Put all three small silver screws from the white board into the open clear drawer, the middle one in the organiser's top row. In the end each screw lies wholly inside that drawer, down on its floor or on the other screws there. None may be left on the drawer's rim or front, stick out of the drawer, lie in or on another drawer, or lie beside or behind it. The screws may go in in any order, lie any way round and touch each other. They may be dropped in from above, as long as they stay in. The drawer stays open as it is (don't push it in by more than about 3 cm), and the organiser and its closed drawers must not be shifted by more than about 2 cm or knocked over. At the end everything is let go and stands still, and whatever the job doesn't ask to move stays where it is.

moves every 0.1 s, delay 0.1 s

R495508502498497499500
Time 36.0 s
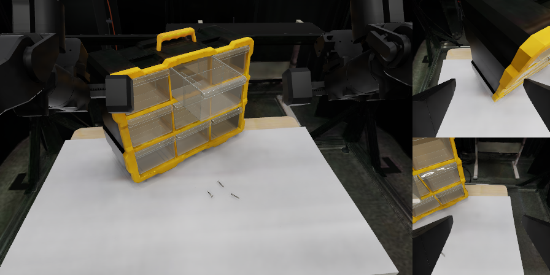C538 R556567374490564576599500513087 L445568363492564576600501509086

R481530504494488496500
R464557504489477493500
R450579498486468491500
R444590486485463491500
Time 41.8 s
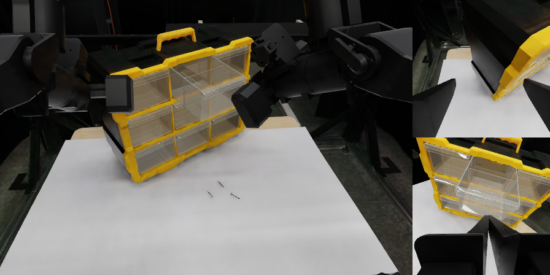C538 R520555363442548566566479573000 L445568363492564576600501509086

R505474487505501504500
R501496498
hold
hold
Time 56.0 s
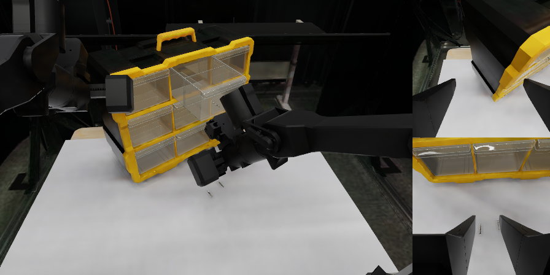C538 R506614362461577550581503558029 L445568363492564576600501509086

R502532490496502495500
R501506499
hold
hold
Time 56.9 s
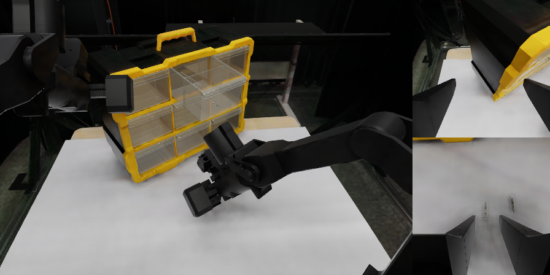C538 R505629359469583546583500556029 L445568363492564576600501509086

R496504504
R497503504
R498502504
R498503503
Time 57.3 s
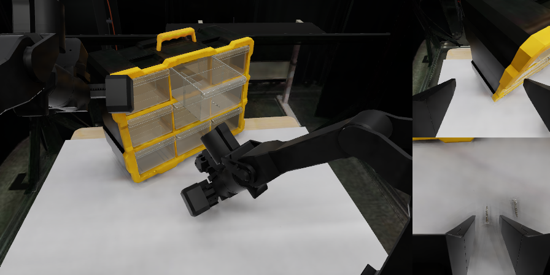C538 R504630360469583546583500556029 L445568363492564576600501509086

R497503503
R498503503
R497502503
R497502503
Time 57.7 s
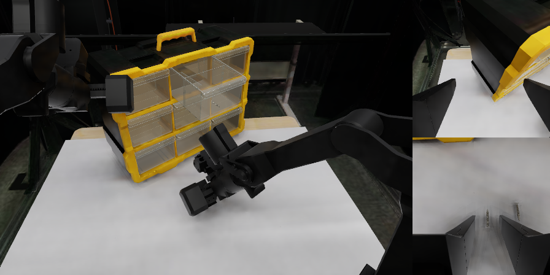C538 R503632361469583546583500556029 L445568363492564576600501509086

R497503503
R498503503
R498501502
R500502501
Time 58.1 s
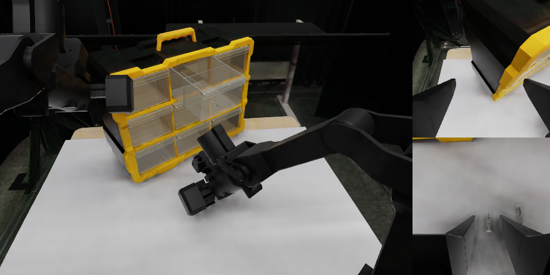C538 R502633362469583546583500556029 L445568363492564576600501509086

R499503501
R500503500
hold
R500502499
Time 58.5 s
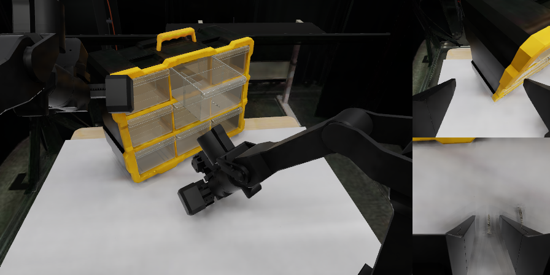C538 R502633363469583547583500556029 L445568363492564576600501509086

R500502499
R501502500
R501502499
R501502499
R501503499
R501503499
hold
R501502499
R501502499
R501503499
R501503499
R501502499499500499471
R501501499499500499471
R500501499500500499484
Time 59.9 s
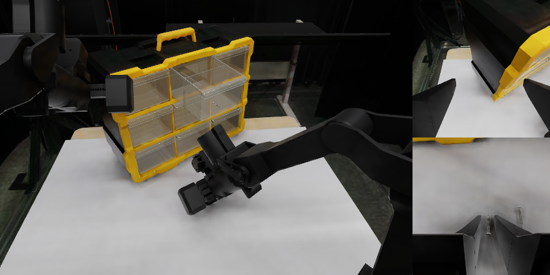C538 R502633363469583547583500556008 L445568363492564576600501509086

hold
R500502499
R501502499
hold
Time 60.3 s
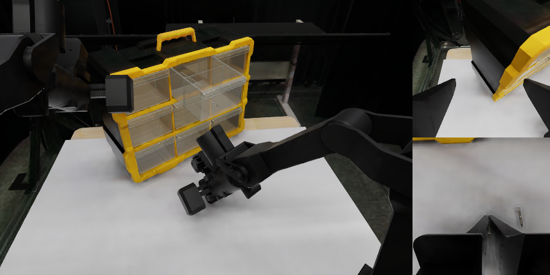C538 R502633363469583547583499556001 L445568363492564576600501509086

R501502499
R500502499
R500502499
hold
R501494501500500501500
R504477503501502502500
R508454505503505505500
R514434504505507507500
R520425499506508508500
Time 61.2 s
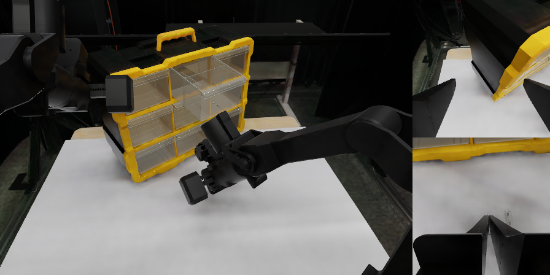C538 R504621364467580550585502552001 L445568363492564576600501509086

R524423493506508508500
R526431489505508507500
R523446487504506506500
R516467490503504504500
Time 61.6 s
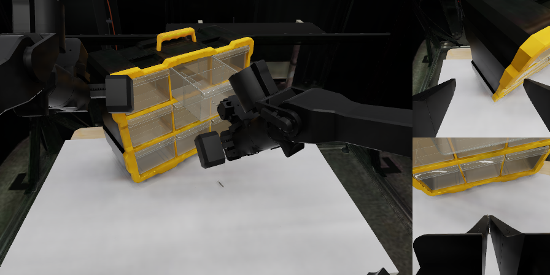C538 R513593362465573559590508543001 L445568363492564576600501509086

R507486495
R501497498
hold
hold
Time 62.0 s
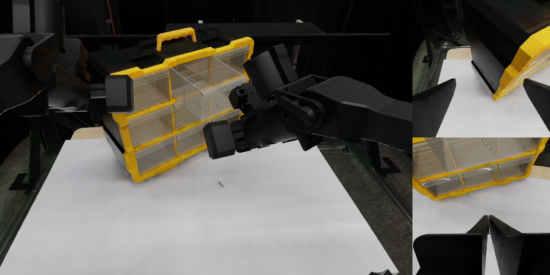C538 R516587360465571561591509541001 L445568363492564576600501509086

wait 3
R499475508507501503500
R498422521520504509500
R502377524530507514500
R506391514527506513500
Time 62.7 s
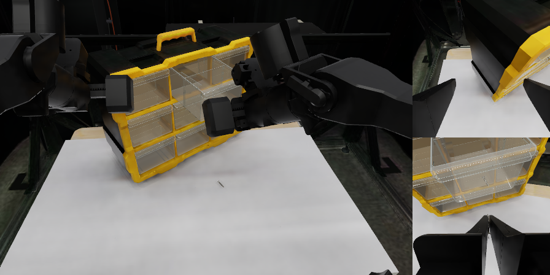C538 R515568365462557573591510540001 L445568363492564576600501509086

R505448504513503506500
R502491501
hold
hold
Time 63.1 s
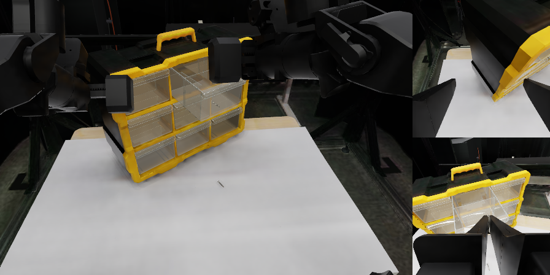C538 R517548368461539583592511537001 L445568363492564576600501509086

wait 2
R497501504498500499500
R491505514495500496500
R485512526491500491500
R482518534488500488500
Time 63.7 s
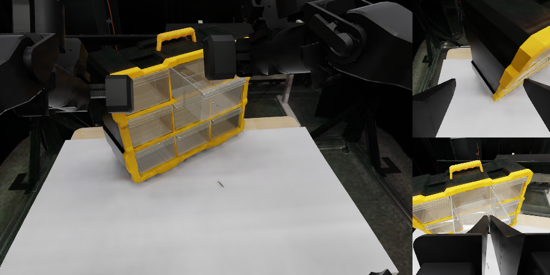C538 R514549371463545581592509537001 L445568363492564576600501509086

R481523535487500488500
R484523530489500490500
R489517520493500493500
R496507508497500497500
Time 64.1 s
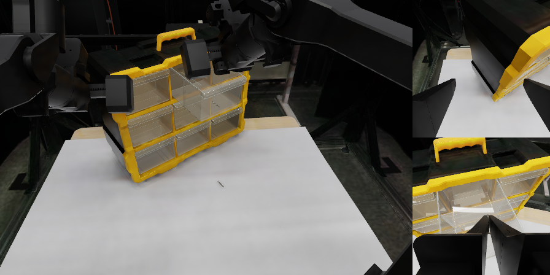C538 R507558383471562573593501537001 L445568363492564576600501509086

R500501502
hold
hold
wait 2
R499498500500500500530
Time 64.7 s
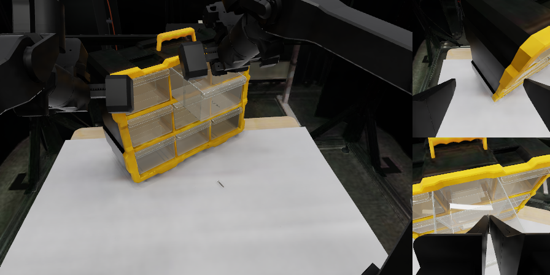C538 R506559385472564572593500537001 L445568363492564576600501509086

R500496500500500500530
R500497500500500500522
hold
hold
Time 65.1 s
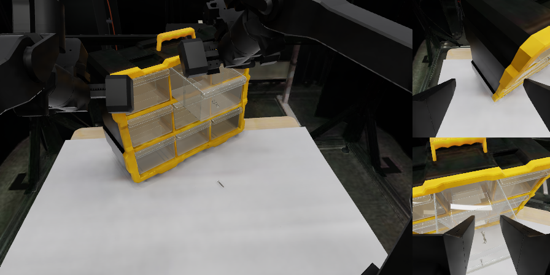C538 R506558385472563572593500537031 L445568363492564576600501509086

hold
hold
hold
R501499497501499500500
R503496491503497501500
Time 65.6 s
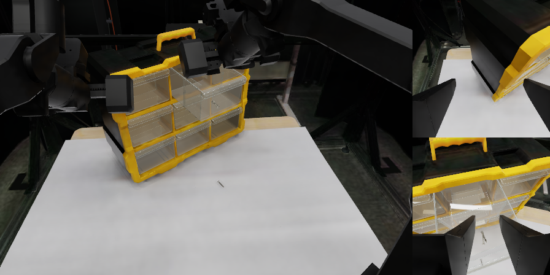C538 R506558385472564572593500537030 L445568363492564576600501510086

R507494482505494502500
R511492474507492503500
R512493468508490503500
R513497466509489503500
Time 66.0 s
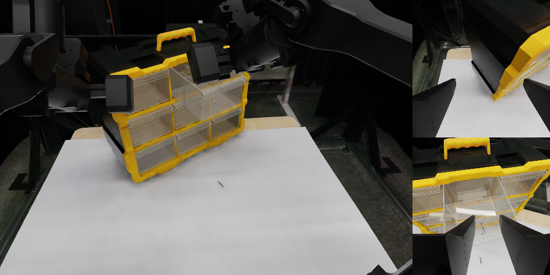C538 R510555377464557574590500544030 L445568363492564576600501510086

R513500466510490503500
R510503469510491503500
R508503476508493502500
R505503485505495501500
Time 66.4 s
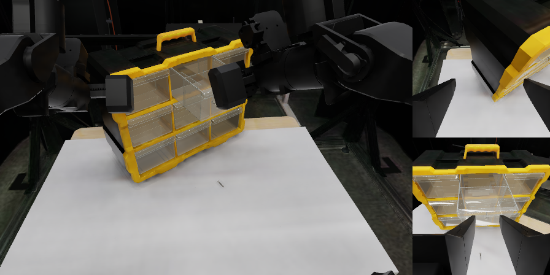C538 R515555364452545575583497555030 L445568363492564576600501510086

R502501493
hold
hold
hold
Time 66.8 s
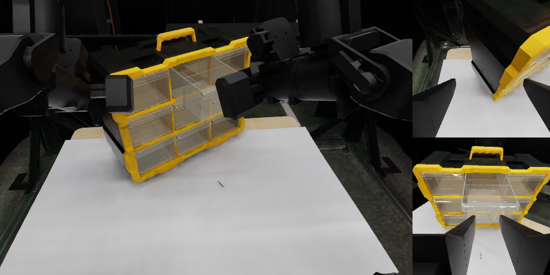C538 R516555362449543575581496558030 L445568363492564576600501510086

hold
R498510504498500499500
R492535514493500496500
R486570523487500492500
R486600524482500489500
R491616516479500488500
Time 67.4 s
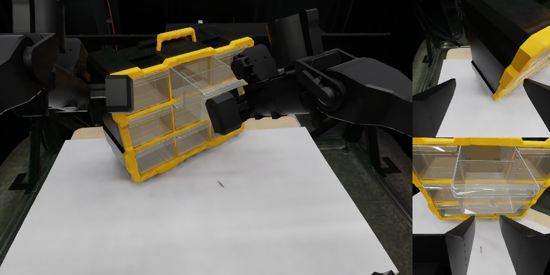C538 R512574368453555569581497558030 L445568363492564576600501510086

R498619505478501488500
R504608494480501489500
R507586487484500491500
R506553489490500494500
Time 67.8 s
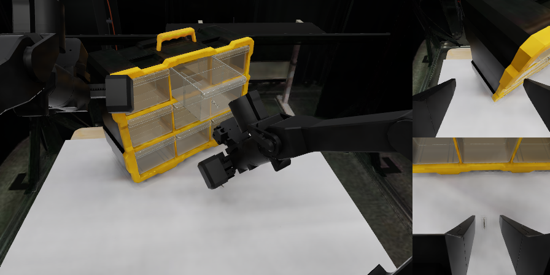C538 R512619368464579550581499559030 L445568363492564576600501510086

R503521495496500498500
R501504499
hold
hold
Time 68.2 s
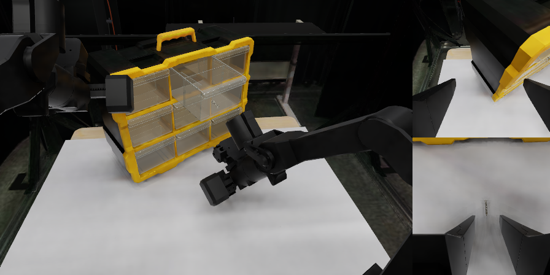C538 R514628366467583545581500559030 L445568363492564576600501510086

hold
R499502502
R497504504
R497505505
R497504504
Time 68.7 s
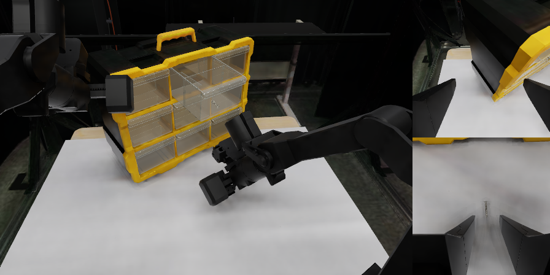C538 R513629367467583545581500559030 L445568363492564576600501510086

R497504504
R497504503
R497503503
R498503503
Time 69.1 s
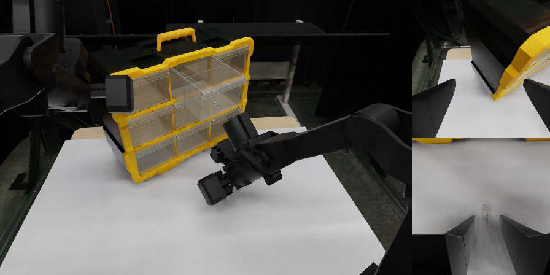C538 R512630368467583545581500559030 L445568363492564576600501510086

R498503503
R498502503
R498502503
R498503504
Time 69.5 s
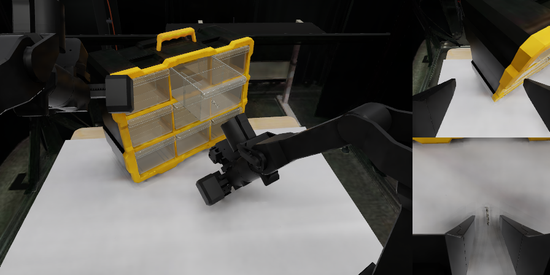C538 R511632369467583545581500559030 L445568363492564576600501510086

R497503503
R498503502
R499502501
R500503501
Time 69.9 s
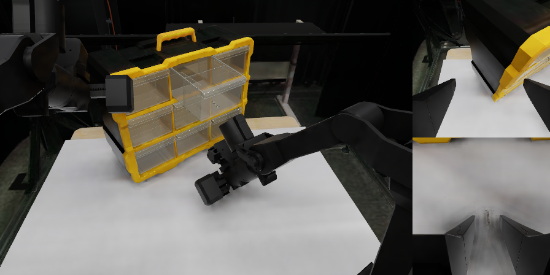C538 R510633370467583545581500559030 L445568363492564576600501510086

R500503500
R500503500
R500502499
R501502499
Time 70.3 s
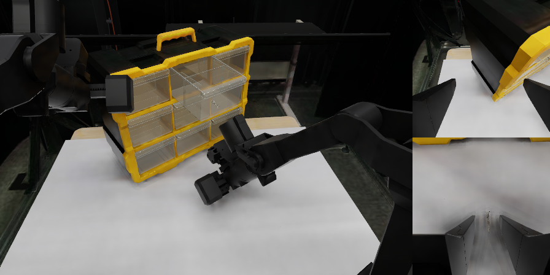C538 R510633370467583546581500559030 L445568363492564576600501510086

R501502500
R501502500
R501502499
hold
R500502500
R500502500
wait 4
R500501499499500499470
R500501499499500499470
R500500500500500500485
R500500500
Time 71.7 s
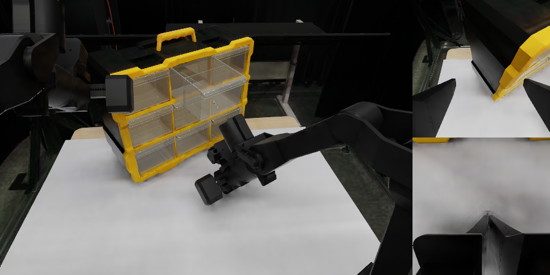C538 R511633370468583545581500559001 L445568363492564576600501510086

hold
hold
hold
R500494500
R501475502503501500500
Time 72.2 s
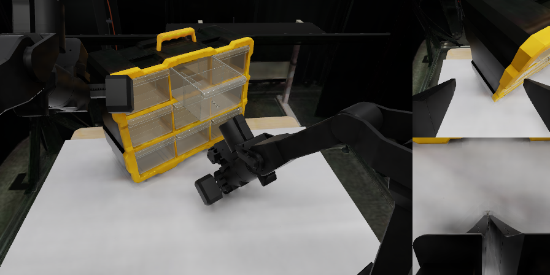C538 R511633370467583545581500559001 L445568363492564576600501510086

R503449503507503502500
R506427501510504503500
R510417495511505504500
R515417488511505504500
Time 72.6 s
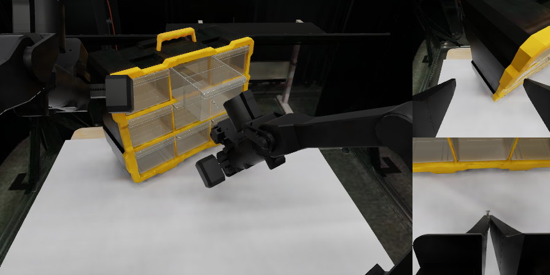C538 R512612370467578554583497555001 L445568363492564576600501510086

R518424483510505504500
R518439481508504503500
R513462486506503502500
R506484494503501501500
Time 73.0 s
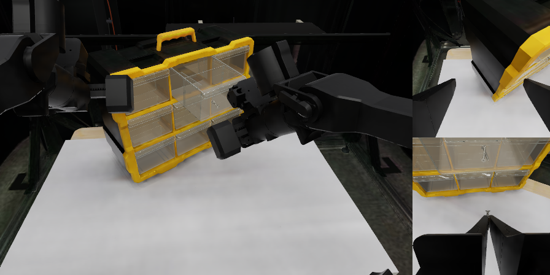C538 R518585364467569564586495550001 L445568363492564576600501510086

R501495499
R500498500
R500497500
hold
R500498500
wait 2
R498489503502501502500
R494463509507504507500
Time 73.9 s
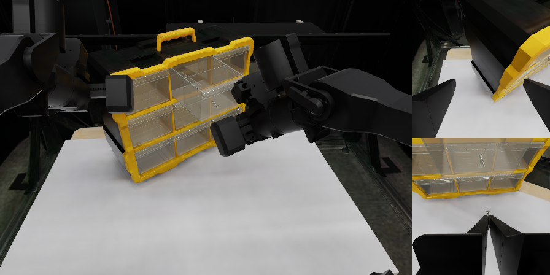C538 R519582363467567566587494549001 L445568363492564576600501510086

R491435513513506512500
R492419511516507516500
R495423507515506516500
R498447502510505512500
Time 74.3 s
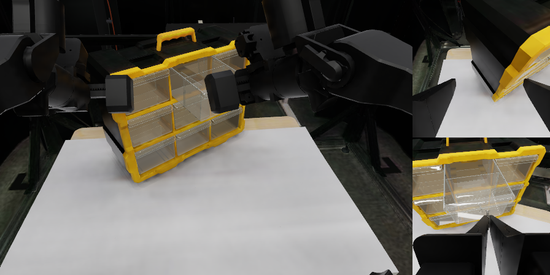C538 R516557368462549579591502542001 L445568363492564576600501510086

R499478500504502505500
R500497500
hold
hold
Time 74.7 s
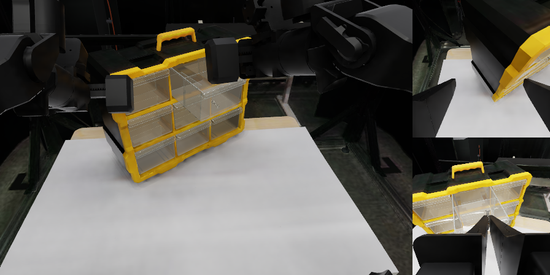C538 R516547368462541583592507539001 L445568363492564576600501510086

hold
R498502504498500499500
R492506514495501496500
R486512526491501493500
R482519533488501491500
R482523534487502491500
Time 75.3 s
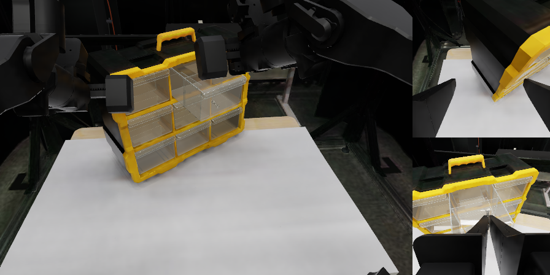C538 R511551375465550579592504538001 L445568363492564576600501510086

R485522529489502492500
R491516519493501495500
R497507508497500498500
R499502502
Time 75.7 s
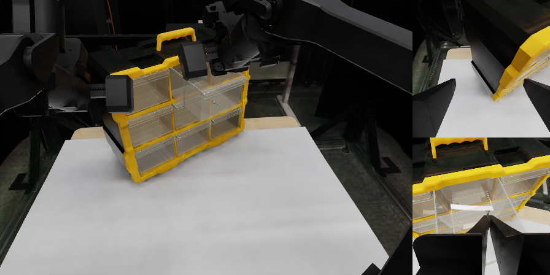C538 R506559384472563572593499537001 L445568363492564576600501510086

hold
hold
hold
hold
R500497500500500500530
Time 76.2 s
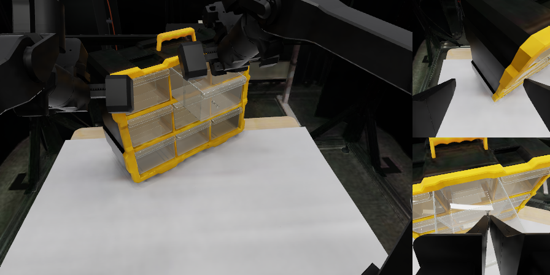C538 R506559385472564572593500537001 L445568363492564576600501510086

R500496500500500500530
R500497500500500500523
hold
hold
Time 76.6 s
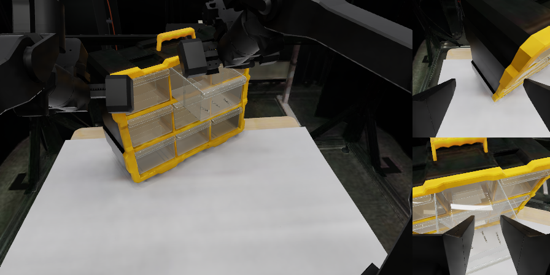C538 R506558385472564572593500537031 L445568363492564576600501510086

hold
hold
hold
hold
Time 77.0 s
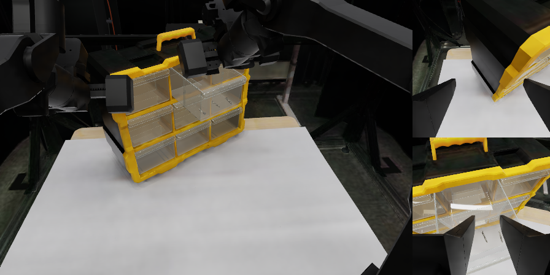C538 R506558385472564572593500537031 L445568363492564576600501510086

R514493500
R544481499
R567471494
R557473491
R526487494
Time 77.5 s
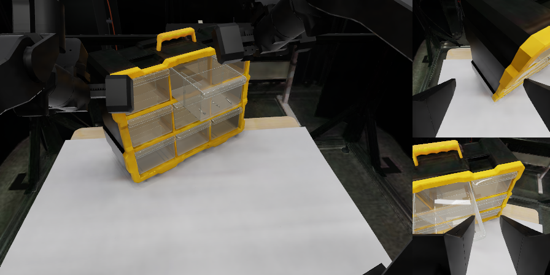C538 R524550384472564572593500536031 L445568363492564576600501510086

R505498498
hold
hold
hold
